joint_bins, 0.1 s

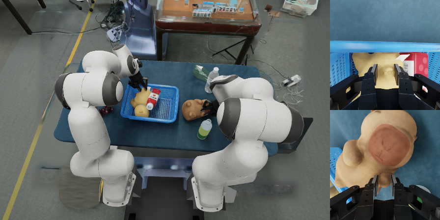R joints 1 -2 -10 -154 49 138 -65, 387 -234 107, 5 51 -86, -51 -72 -46, 23. L joints 4 19 -7 -121 -21 131 -34, 538 164 111, -14 -31 -94, 5 -95 30, 29. Camera -171 -18 1136, 48 2 -88, 5 -100 0

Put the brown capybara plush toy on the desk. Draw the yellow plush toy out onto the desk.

128 128 128 128 128 128 128 15 128 128 128 128 128 128 128 1
